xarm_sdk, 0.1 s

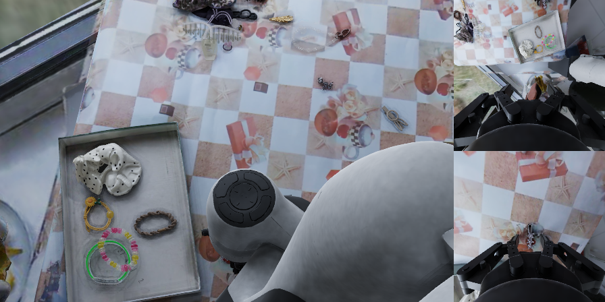R 253 -69 23, 0 0 -100, -97 -24 0, 51. L 335 300 328, 3 1 -100, -100 4 -2, 85. Camera 86 -73 952, 34 5 -94, 14 -99 0
right.set_servo_cartesian([253.3, -68.7, 22.7, 179.8, -0.1, -76.3])
right.set_gripper_position(509)
left.set_servo_cartesian([335.5, 300.3, 327.9, -178.6, 0.9, -92.1])
left.set_gripper_position(849)

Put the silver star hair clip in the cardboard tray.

right.set_servo_cartesian([251.8, -69.1, 22.5, 179.8, -0.1, -76.2])
right.set_gripper_position(511)
